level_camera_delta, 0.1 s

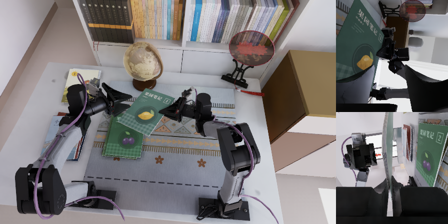R -10 795 463, -94 13 33, 9 99 -12, 4. L -150 710 461, 75 25 61, 24 -97 11, 59. Camera 966, 2 87 50, 100 -2 0

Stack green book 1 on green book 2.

R471505475502483495496 L487500509509498520501
